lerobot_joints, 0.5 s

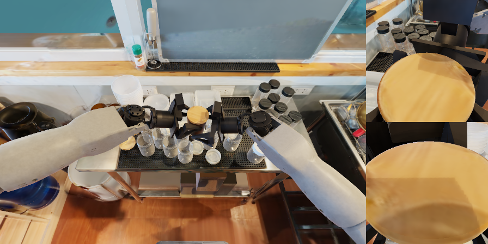R joints -16 -35 36 103 -25 -18 46, 515 15 175, 16 94 -31, 99 -17 0, 89. L joints 50 56 -77 -107 54 3 28, 515 19 208, 17 -94 -31, -98 -18 0, 67. Torso joints -117. Base. Head 0 55. Camera 158 60 721, 57 1 -82, 1 -100 0
{"right_j1.pos": -16.3, "right_j2.pos": -35.2, "right_j3.pos": 35.6, "right_j4.pos": 103.4, "right_j5.pos": -24.5, "right_j6.pos": -18.2, "right_j7.pos": 46.0, "right_grip.pos": 99, "left_j1.pos": 50.4, "left_j2.pos": 56.2, "left_j3.pos": -76.9, "left_j4.pos": -106.8, "left_j5.pos": 54.5, "left_j6.pos": 3.1, "left_j7.pos": 27.7, "left_grip.pos": 74, "t1.pos": -117.2, "forward.pos": 0.0, "left.pos": 0.0, "turn_left.pos": 0.0, "pan.pos": 0.0, "tilt.pos": 55.4}

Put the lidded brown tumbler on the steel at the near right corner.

{"right_j1.pos": -16.4, "right_j2.pos": -35.1, "right_j3.pos": 35.6, "right_j4.pos": 103.4, "right_j5.pos": -24.2, "right_j6.pos": -18.2, "right_j7.pos": 45.9, "right_grip.pos": 53, "left_j1.pos": 50.5, "left_j2.pos": 56.3, "left_j3.pos": -76.8, "left_j4.pos": -107.1, "left_j5.pos": 54.6, "left_j6.pos": 3.1, "left_j7.pos": 27.4, "left_grip.pos": 28, "t1.pos": -117.2, "forward.pos": -0.2, "left.pos": 0.2, "turn_left.pos": 0.0, "pan.pos": 0.0, "tilt.pos": 55.4}
